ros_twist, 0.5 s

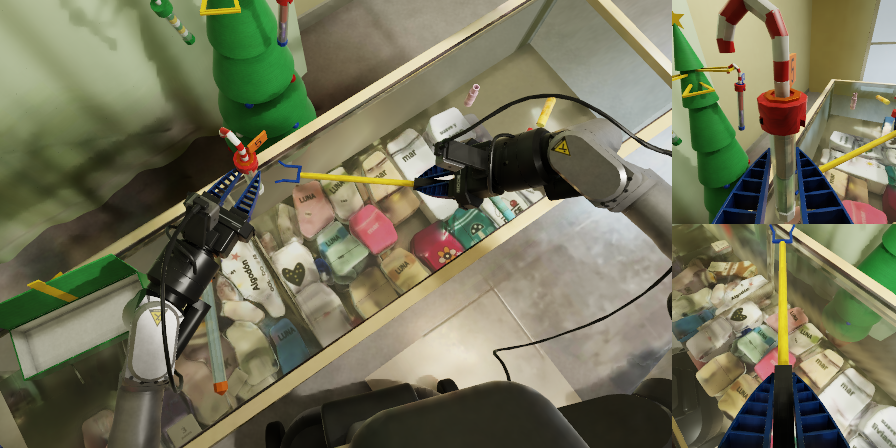R 432 -203 68, 24 64 -73, 93 -36 -1, 16. L 496 101 155, 72 -69 -7, -70 -72 -1, 23. Camera 186 31 910, 25 -6 -97, -25 -97 0

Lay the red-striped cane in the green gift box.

right_twist: {linear: {x: -0.042, y: 0.061, z: -0.068}, angular: {x: 0.12, y: -0.10, z: -0.26}}
right_gripper: {position: 0.000}
left_twist: {linear: {x: 0.000, y: 0.000, z: 0.000}, angular: {x: 0.00, y: 0.00, z: 0.00}}
left_gripper: {position: 0.000}
